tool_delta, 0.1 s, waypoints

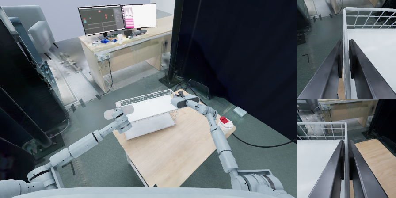R 195 701 730, -30 49 82, 94 0 34, 5. L -174 707 597, -14 73 67, 96 -7 28, 9. Base. Camera 946, 1 71 71, 100 -1 0

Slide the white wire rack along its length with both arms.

R498503500500498500530 L499501500500500500526 B500500500
